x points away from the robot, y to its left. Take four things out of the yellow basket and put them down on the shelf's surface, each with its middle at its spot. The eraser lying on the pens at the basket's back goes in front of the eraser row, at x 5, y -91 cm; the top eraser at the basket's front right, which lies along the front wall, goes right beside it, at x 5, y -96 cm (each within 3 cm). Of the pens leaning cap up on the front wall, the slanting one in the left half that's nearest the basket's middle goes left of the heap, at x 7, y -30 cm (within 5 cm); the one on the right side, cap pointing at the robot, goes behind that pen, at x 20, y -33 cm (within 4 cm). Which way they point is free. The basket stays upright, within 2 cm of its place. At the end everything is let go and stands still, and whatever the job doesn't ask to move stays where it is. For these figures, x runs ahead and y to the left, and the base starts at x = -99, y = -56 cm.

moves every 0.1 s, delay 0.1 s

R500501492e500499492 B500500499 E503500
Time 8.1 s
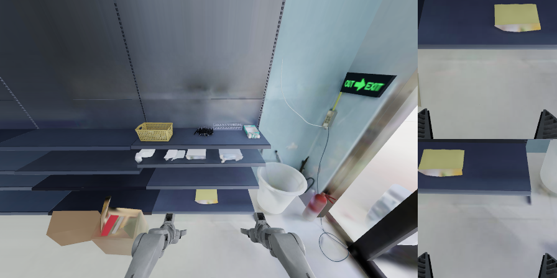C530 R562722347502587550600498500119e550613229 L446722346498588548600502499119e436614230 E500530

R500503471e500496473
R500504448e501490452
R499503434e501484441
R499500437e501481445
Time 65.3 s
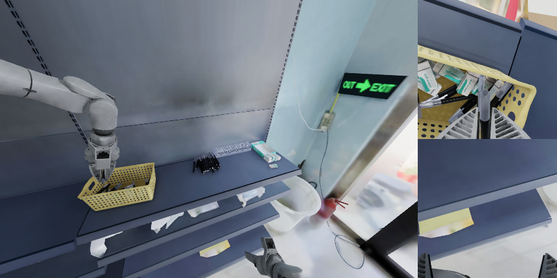C531 R565721317502587550600498499119e554606203 L385612346462593496422466447012e404486283 E500530

hold
hold
L503500503e501499501
L516501509503501500500e504498503
L533503516505502499500e508496505
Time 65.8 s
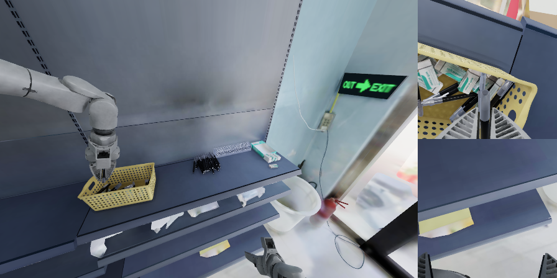C531 R565721317502587550600498499119e554606203 L386612348462592498422467447012e404485283 E500530

L548504522507503497500e511495508
L561506522507504496500e515494511
L571507520508505496500e517494513
L577508516509506496500e519494513
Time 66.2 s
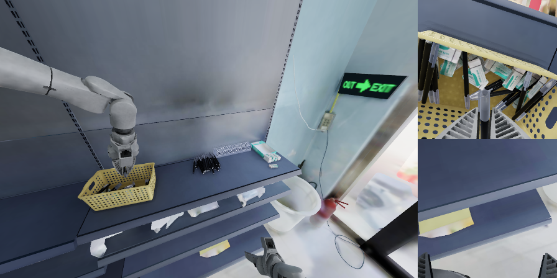C531 R565721317502587550600498499119e554606203 L407613357466594510418476447012e408483286 E500530

L580509509509506496500e520495514
L579509502508506495500e521496514
L574509494507506495500e520497513
L567507490506506495500e519498512
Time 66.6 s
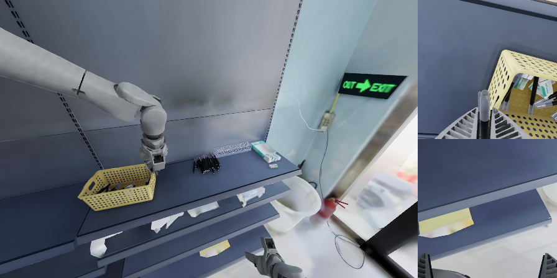C531 R565721317502587550600498499119e554606203 L440615361475593525413489452012e416481290 E500530

L558507486505506496500e517499511
L547506485504505496500e515500509
L534506486502504497500e512500507
L520504491e508500505
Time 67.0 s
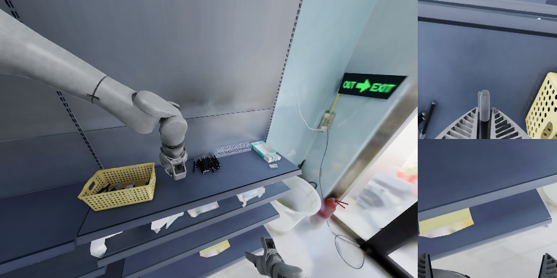C531 R565721317502587550600498499119e554606203 L462616357483592534409498459012e422480294 E500530

L508503495e504501503
L501502497
L500501498
L500501498
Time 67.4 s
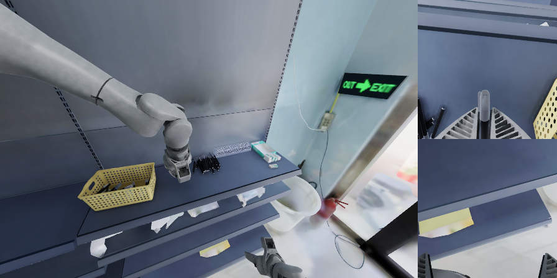C531 R565721317502587550600498499119e554606203 L466617356484592535408499460012e424481296 E500530

L500501498
L500501498
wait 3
L499510501e502505506
L499535503500499500500e509518520
L499561505e517535535
L499575500e522546540
L501572494e521547535
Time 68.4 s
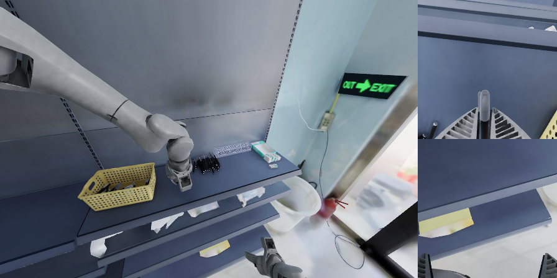C531 R565721317502587550600498499119e554606203 L465633357484592535409499459012e428489303 E500530

L502550494500501500500e515535523
L502523496e507517510
L501506501
L501500503
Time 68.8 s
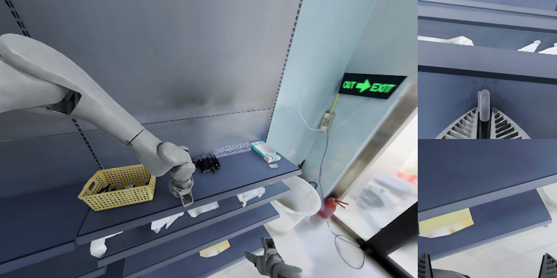C531 R565721317502587550600498499119e554606203 L465649354483592534409499459012e433501312 E500530

L501500503
L501500503
L501499503
L501499502
hold
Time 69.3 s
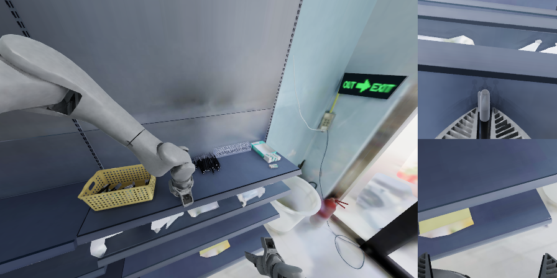C531 R565721317502587550600498499119e554606203 L466650355484592535409499459012e433501312 E500530

L500500501500500500514
L500500501500500500505
hold
hold
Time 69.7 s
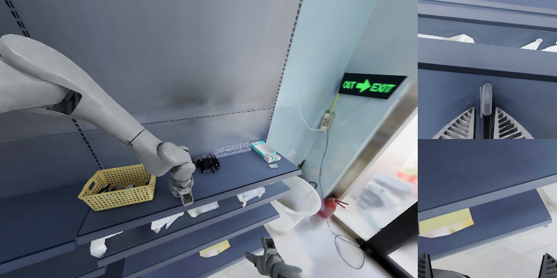C531 R565721317502587550600498499119e554606203 L465649355484592535409499459018e433501312 E500530

hold
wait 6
L498490500e495493495
L493466499500499500500e485475483
L487437497500498500500e472457466
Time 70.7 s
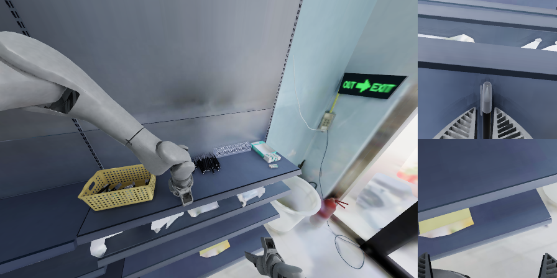C531 R565721317502587550600498499119e554606203 L465646355484592535409499460017e431498309 E500530

L488418492e464448450
L492413488e463452443
L495425486502501499500e468464445
L498450490e478479461
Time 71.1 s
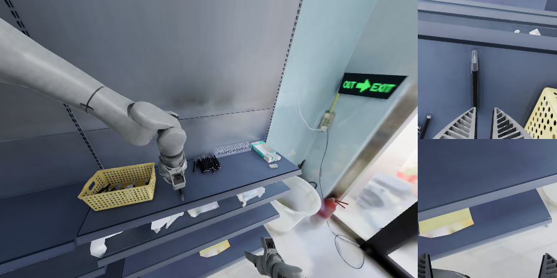C531 R565721317502587550600498499119e554606203 L461617351483593534409499459017e420481293 E500530

L499477495e490491482
L499494498
L499500497
L499501496
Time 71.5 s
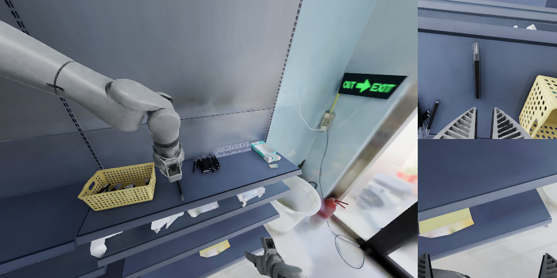C531 R565721317502587550600498499119e554606203 L461608349484592536408500460017e415477285 E500530

L498501497
L498501497
L499500498
hold
hold
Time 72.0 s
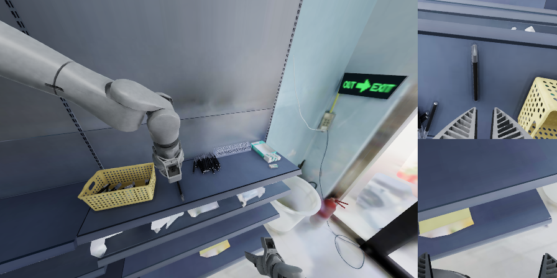C531 R565721317502587550600498499119e554606203 L461608349484592535409500459017e415477285 E500530

hold
L500499502500501500500e499500500
L501499508500502499500e497502500
L501499517500503498500e495505501
L500500525500503497500e493508502
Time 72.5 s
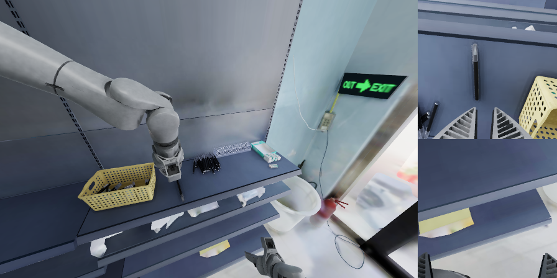C531 R565721317502587550600498499119e554606203 L461608350485592535408500461017e414477285 E500530

L497501529500504496500e491510503
L492501532499504496500e489512503
L485502533499504497500e488514503
L477504532498504497500e487515503
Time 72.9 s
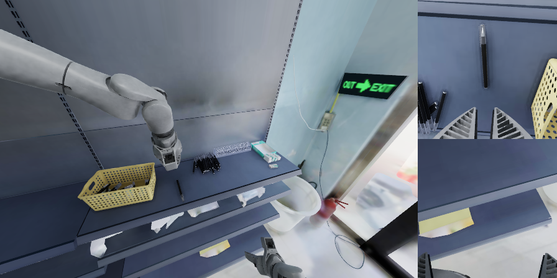C531 R565721317502587550600498499119e554606203 L458607362491593535406504466017e410481286 E500530

L468507528497504498500e486516502
L461509523497504499500e486516501
L455512516496503499500e487516500
L451513509495502500500e487516500
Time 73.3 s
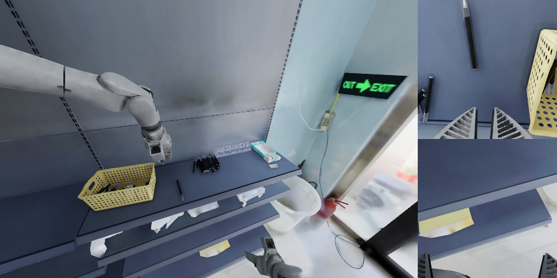C531 R565721317502587550600498499119e554606203 L445610373495594532404505471017e405487286 E500530

L449515503494502501500e488515500
L451516496494501501500e490514500
L454515491494501501500e491512499
L462513490495501500500e492510499
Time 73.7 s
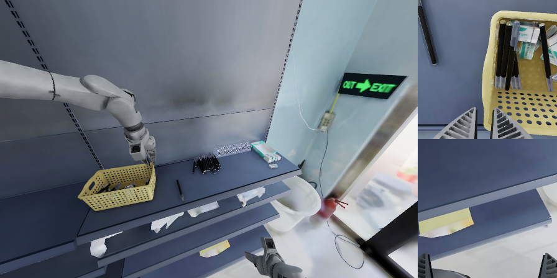C531 R565721317502587550600498499119e554606203 L425615374494597525404501473017e401492286 E500530

L471511490495500500500e494508499
L482507493497500500500e497505500
L491504497e499502500
L498501499
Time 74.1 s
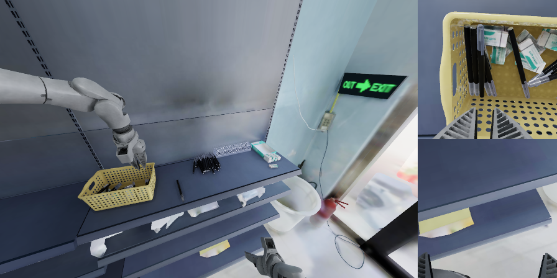C531 R565721317502587550600498499119e554606203 L415618371494598520404500473017e399495285 E500530

hold
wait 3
L500504501500500499500e500502502
L503514503500499494500e499508505
L505526504499498489500e498516509
